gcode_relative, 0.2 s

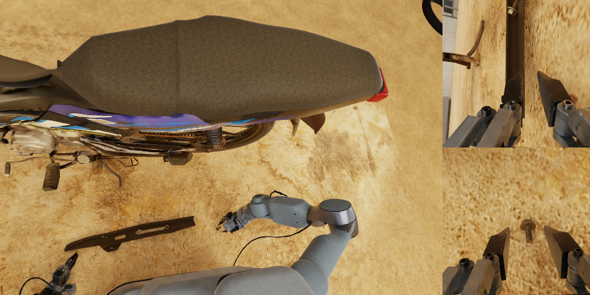R 223 -286 43, -19 32 -93, 87 50 -1, 37. L 172 358 29, 78 -49 -39, -46 -4 -89, 17. Camera 156 205 1407, 32 -35 -88, -12 -94 33

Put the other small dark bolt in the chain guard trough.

T1 G91 G1 X0.0 Y0.0 Z0.0 A0.0 B0.0 C0.0 S37.2
T2 G91 G1 X0.1 Y0.5 Z0.2 A0.0 B0.0 C0.0 S16.3
